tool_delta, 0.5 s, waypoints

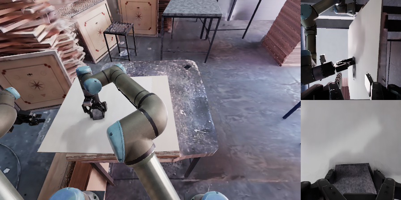R -351 809 549, 3 95 -30, -100 2 -5, 73. L -671 766 508, 99 10 3, -10 100 1, 46. Camera 895, -2 77 64, 100 2 0

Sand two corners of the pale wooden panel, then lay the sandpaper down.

R522527505499500502488 L500500500500500500501
